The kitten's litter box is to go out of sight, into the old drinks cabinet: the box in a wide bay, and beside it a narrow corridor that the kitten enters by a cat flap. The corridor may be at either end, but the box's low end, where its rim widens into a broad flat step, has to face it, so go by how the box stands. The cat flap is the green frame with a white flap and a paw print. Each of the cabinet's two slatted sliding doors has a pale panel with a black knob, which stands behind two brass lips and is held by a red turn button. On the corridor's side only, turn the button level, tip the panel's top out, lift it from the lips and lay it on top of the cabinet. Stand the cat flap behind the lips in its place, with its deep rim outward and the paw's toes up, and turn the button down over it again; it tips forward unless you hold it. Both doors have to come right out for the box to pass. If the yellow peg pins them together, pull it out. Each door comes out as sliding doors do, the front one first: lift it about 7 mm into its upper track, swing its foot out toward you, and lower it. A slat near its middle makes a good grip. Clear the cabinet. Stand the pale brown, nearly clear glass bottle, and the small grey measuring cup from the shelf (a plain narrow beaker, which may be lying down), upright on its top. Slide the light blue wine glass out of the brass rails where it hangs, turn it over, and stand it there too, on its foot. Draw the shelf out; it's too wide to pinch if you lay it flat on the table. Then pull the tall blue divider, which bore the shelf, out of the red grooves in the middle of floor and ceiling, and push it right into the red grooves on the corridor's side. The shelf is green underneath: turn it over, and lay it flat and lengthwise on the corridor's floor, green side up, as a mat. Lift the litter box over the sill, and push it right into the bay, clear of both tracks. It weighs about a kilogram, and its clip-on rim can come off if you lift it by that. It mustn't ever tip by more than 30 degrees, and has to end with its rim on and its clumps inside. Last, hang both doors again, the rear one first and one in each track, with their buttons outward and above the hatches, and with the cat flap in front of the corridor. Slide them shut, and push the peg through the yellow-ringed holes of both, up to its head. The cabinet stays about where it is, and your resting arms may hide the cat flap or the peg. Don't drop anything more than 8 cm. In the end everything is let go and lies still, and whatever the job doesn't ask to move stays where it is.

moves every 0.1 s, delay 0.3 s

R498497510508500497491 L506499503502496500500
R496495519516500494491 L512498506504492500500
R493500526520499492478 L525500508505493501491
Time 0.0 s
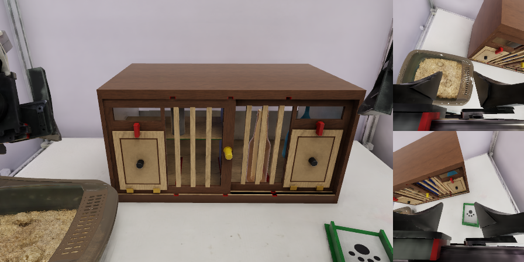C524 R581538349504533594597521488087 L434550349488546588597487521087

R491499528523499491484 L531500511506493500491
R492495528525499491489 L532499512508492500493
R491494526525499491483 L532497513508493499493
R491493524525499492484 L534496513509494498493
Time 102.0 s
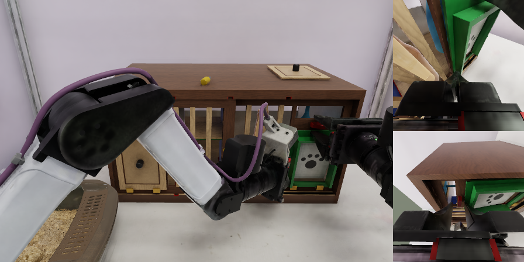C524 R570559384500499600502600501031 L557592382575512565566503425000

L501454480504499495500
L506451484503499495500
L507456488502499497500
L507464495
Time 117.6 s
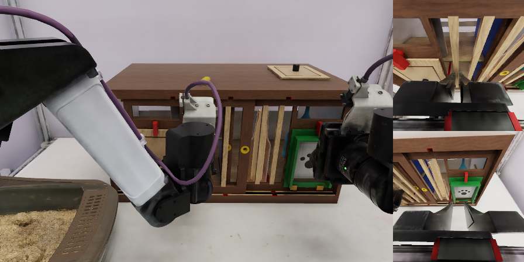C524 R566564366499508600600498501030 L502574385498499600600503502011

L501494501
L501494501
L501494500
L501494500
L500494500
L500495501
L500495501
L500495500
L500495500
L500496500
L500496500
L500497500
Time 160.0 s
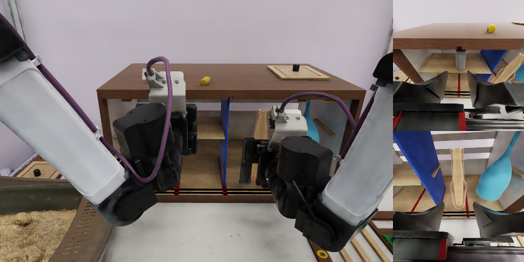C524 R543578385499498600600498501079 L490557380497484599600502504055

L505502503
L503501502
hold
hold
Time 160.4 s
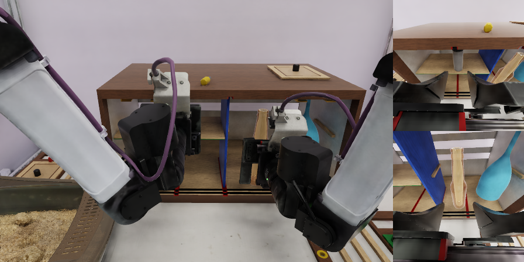C524 R543578385499498600600498501079 L492558382499484599600503502055

hold
hold
hold
R498502510499499499500 L500500509
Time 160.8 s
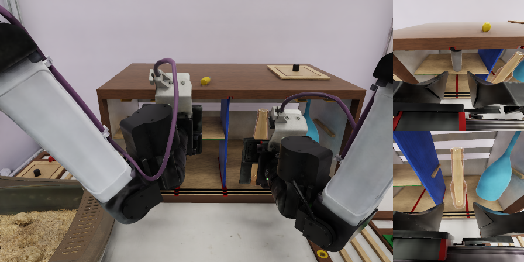C524 R543578385499498600600498501079 L492558382500484599600503501055

R497503520 L502500519499501500500
R497503528 L501498525
R498506526498499498500 L501499524
R499507520497499498500 L502500518499501501500
R498506515497499498500 L504501514
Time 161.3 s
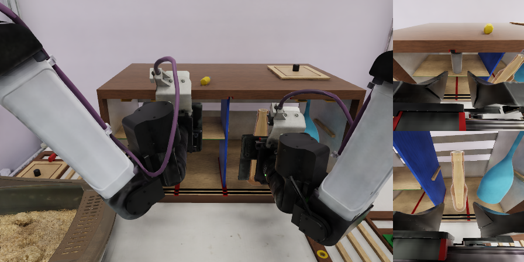C524 R543577389499497600600499501079 L492558385499484599600501502055

R498505509498499498500 L504502508
R499505508 L502501507
R500506507 L500499507
R501504509 L500498508501500500500
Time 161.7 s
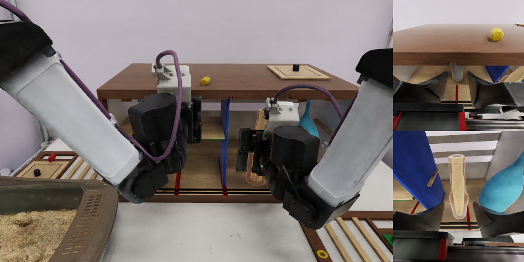C524 R543577396499498600600499501079 L492557392498484599600501502055

R501503509 L500498509
R500502509 L500499508
R500503508499500499500 L500498507
R499504505 L500497505
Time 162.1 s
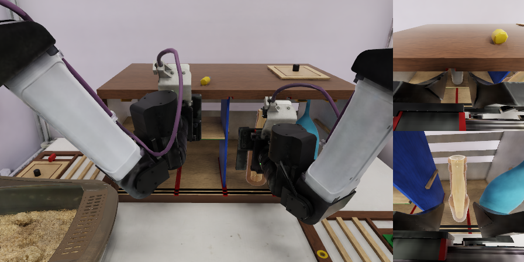C524 R543578398498498600600498501079 L492557394499484599600502502055

R500505502 L501498502
R500505500
R500504500
R500504500
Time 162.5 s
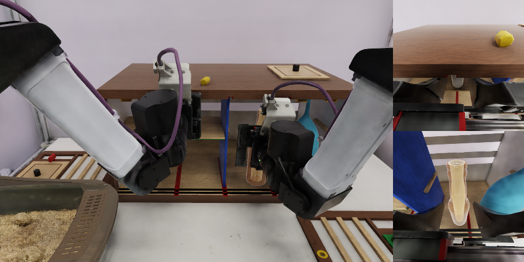C524 R543577401499498600600498501079 L492556396498484599600502502055

R500504500
R500503500
R500502500
hold
hold
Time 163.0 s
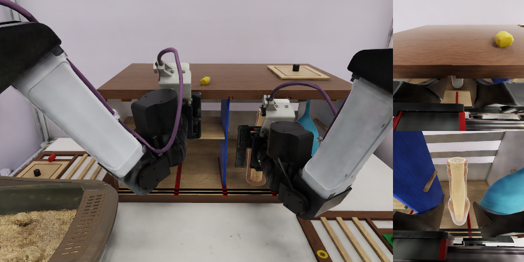C524 R543578401499498600600498501079 L492556396499484599600502502055

hold
R500499500500500501460 L500500500500500500460
R500499500500500501460 L500500500500500500460
R500499500500500501461 L500499500500500500471
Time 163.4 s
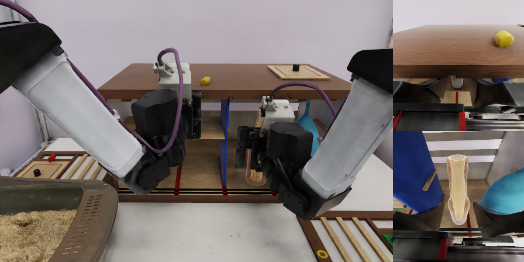C524 R543578401498499600600497501079 L492556396499484599600502502055

R500499500500500501479 L500499500500500500483
R500499500500500501479 L500500500500500500483
R500499500500500501479 L500500500500499500483
R502495493500501500490 L498497493
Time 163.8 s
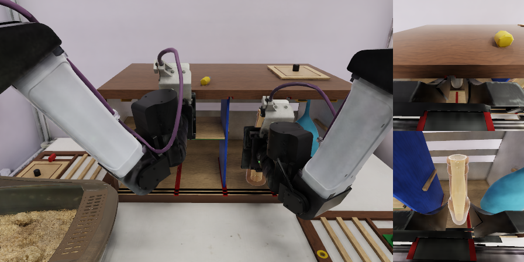C524 R543579401498499600600497502052 L492556396499484599600502501033

R503490487499502500490 L497494486500498499490
R504486475 L496494474500497499490
R507482464500503500490 L493494464501496499490
R506481454502504501490 L492494457501497499490
R504480451504504503490 L491494458501496499490
R504480456504504503490 L489493466501495499490
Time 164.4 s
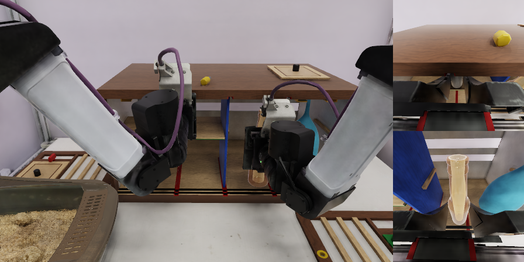C524 R544578398499502600600496501052 L492556394498484599600502502033

R505479456505504504490 L488494466501495499490
R505478456505504504490 L488492463502496498490
R505481463505503504490 L488491468502496498490
R503486469503502503490 L491490469502498498490
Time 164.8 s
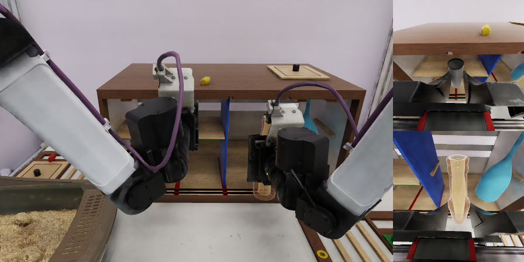C524 R544577384498504600600493502052 L493557383499485599600503501033

R503491474501501501490 L494493472501499499490
R503490480498498499490 L488492477499502502490
R502485485497496497490 L483488483498505504490
R504468491497494498490 L470475488497508504490
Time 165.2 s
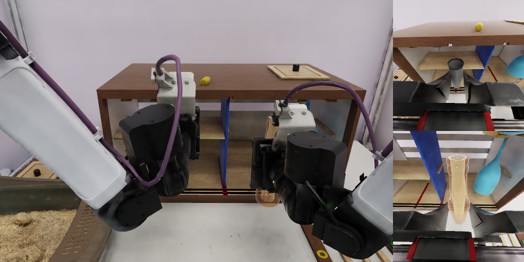C524 R543574374498503600600494502052 L494557375500486599600503501033

R502456494497492498490 L462468491496511505490
R501441498498490500490 L454461492496511503490
R501431500500490502490 L454461492496512503490
R500431499499489501490 L458466491495513503490
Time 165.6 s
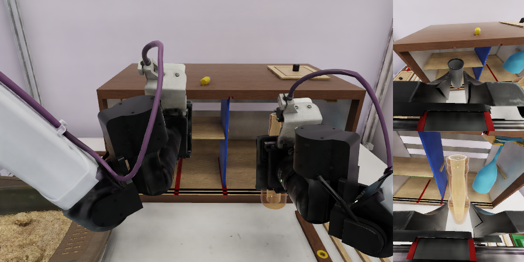C524 R544569369494507600599491507052 L490551370505486599600505496033

R500435498498489500490 L461470492494514504490
R499438498498488499490 L464466493496513503490
R500437497499488500490 L465457493498512501490
R500442496499489500490 L476466493499510500490
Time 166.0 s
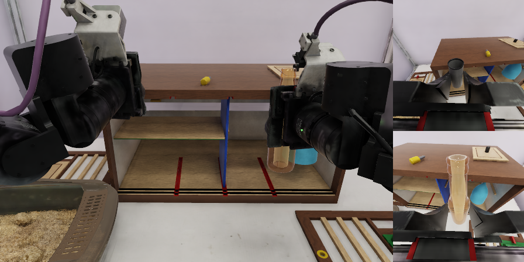C524 R545547370486504599599494514052 L472532369511484598599502490033

R499445495500490501490 L485476495499508500490
R499448495501491501490 L493487496499507500490
R499450496502492502490 L498495498499505500490
R500453498503493502490 L499494497500503499490
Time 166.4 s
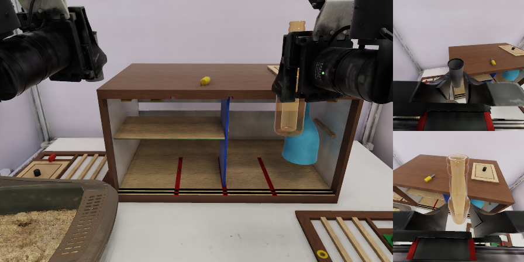C524 R546528371478507597597495522052 L457517368515482597599502485033

R499458499504495502490 L501491496502502499490
R499464500504495502490 L500489496503501498490
R498472499504496502490 L499488496504501498490
R499473500505498502490 L499487497504500498490
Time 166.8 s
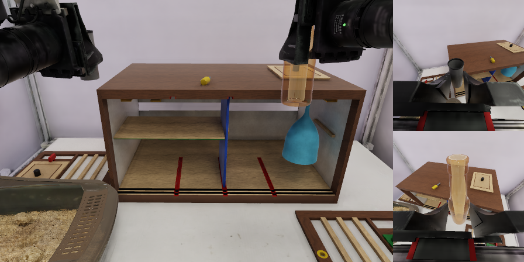C524 R547515371472507596596496528052 L456518368520487597598503480033

R500473500506499503490 L498488497504500498490
R500471501507499503490 L498489498503500498490
R501470501508500504490 L498493499503500498490
R502470502508500504490 L499496500
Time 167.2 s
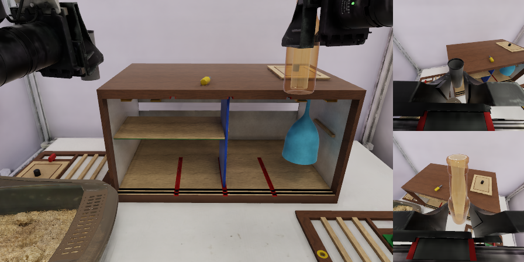C524 R547510371470508595595496531052 L457517368521486597598503479033

R501470501508500504490 L499497500
R501470502508500504490
R501471501509500504490
R501474501508500504490
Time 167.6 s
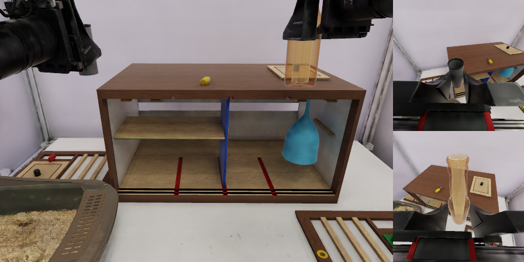C524 R548508371469507595595497531052 L456515367521484597598502479033

R501477500508500504490 L500502501
R500477500508500504490 L500503501
R500477500508500504490 L500504501
R500477500508500503490 L501504500
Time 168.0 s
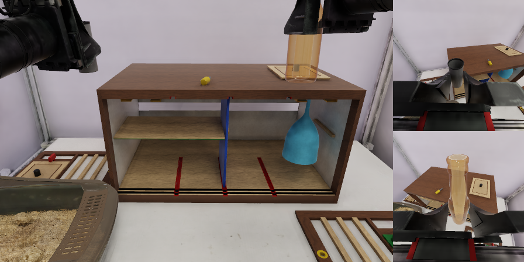C524 R548506371470507595595497531052 L456514367521482596598501479033

R500477500508500503490 L501505500
R500477500508500503490 L501505501
R500479500507500503490 L501505501
R500484500505500502490 L500504500
R500491500503500501490 L500504500
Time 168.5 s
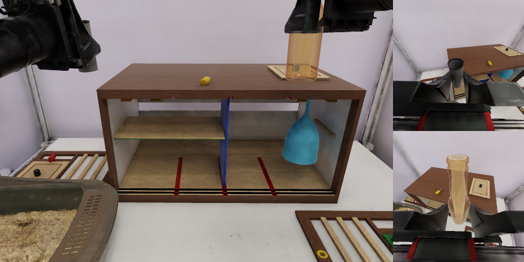C524 R548505371470505595595497531052 L456514367521482596598501479033

R500497500 L500504500
L500504500
R500503500 L500502500
R500503500
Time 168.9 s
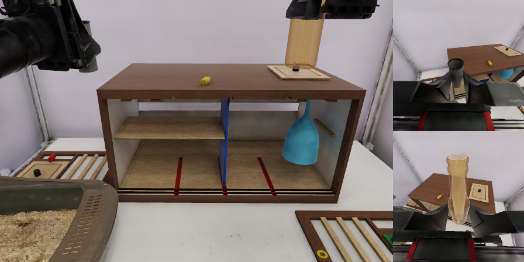C524 R548499372469499595595498530052 L456514367521482596598501479033

R500504500
R500503500
R500504500
R500504500
R500503500
R500503500
R495501509500500501490 L504496511501500500490
R491499519502499501490 L507492522503501499490
R487500531 L510491536504501499490
R485498539 L511488545505501499490
R486494539503499502490 L511484545506501499490
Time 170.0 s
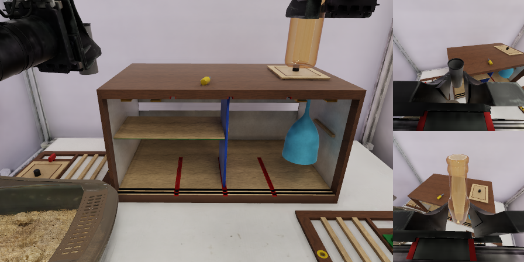C524 R548500372469499595595497531052 L456515368521483596598502479033

R487490539504499502490 L511480543506501499490
R487488538505499503490 L510472540509501498490
R487488539505500503490 L509472543509500498490
R491489527505500502490 L506478531507500498490
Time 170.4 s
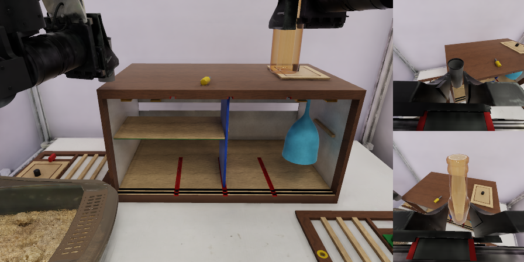C524 R544504384469503595595497531052 L460522382521489597598503479033

R491491526504500502490 L506483532505500499490
R492491525504500502490 L506484534505500499490
R491489531504500502490 L508482543506500499490
R494490525504500502490 L506485533505500499490
